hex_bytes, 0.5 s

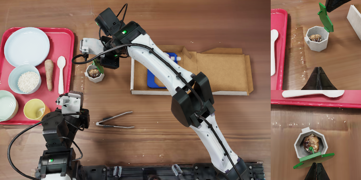R -134 786 346, -54 84 0, -1 -1 100, 0. L -189 781 199, 16 50 85, 98 0 -18, 0. Camera 905, -1 96 29, 100 1 0

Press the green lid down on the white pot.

8297CE8AA800800800FFF7F68008057FF7F47FDFFF
